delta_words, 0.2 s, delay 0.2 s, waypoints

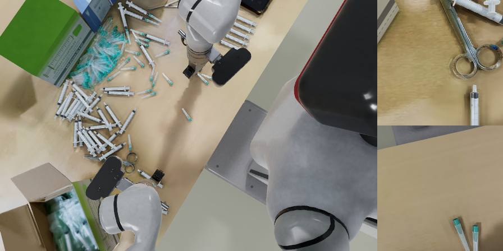R 27 728 222, 1 100 0, -71 0 -71, 13. L -93 728 -99, 0 100 0, 56 0 83, 18. Camera 754, 1 100 9, 100 -1 0

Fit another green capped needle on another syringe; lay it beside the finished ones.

R right 1 down 19 near 3 tipaway 0 close 7 L left 1 down 16 away 3 tipaway 0 close 7
